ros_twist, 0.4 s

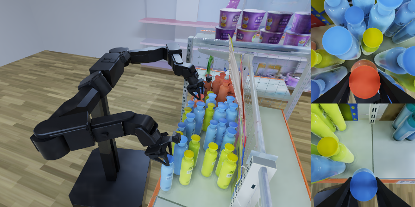R 493 -498 197, 55 -13 -83, -24 -97 0, 38. L 647 -31 202, 47 -20 -86, -39 -92 0, 43. Base. Camera 501 -960 770, -10 82 -56, 99 12 0

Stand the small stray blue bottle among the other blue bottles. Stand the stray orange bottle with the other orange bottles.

right_twist: {linear: {x: 0.079, y: -0.033, z: 0.119}, angular: {x: -0.03, y: -0.07, z: 0.33}}
right_gripper: {position: 0.000}
left_twist: {linear: {x: 0.000, y: -0.001, z: 0.010}, angular: {x: 0.00, y: 0.00, z: 0.00}}
left_gripper: {position: 0.000}
cmd_vel: {linear: {x: 0.000, y: 0.000}, angular: {z: 0.000}}
